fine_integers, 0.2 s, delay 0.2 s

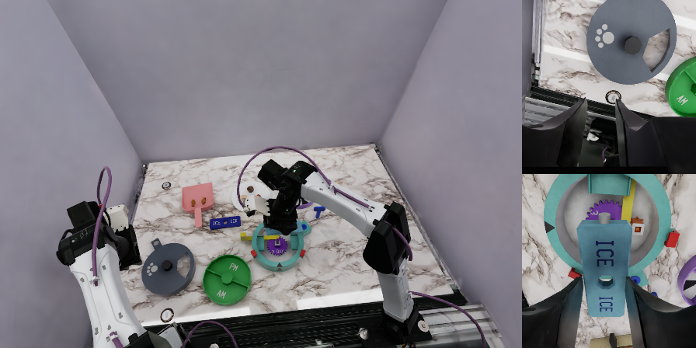R 299 -18 151, -3 29 -96, 100 1 -3, 44. L 205 415 204, 40 12 -91, 28 -96 0, 29. Camera -100 73 882, 65 -4 -76, -9 -100 -2
29851,-1793,15114,-20454,-20508,-2678,4385,20492,41497,20440,-29783,-4229,-6515,2919

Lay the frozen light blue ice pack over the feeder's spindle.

29837,-57,10334,-21429,-20366,-2807,3143,20495,41498,20445,-29778,-4207,-6526,2958
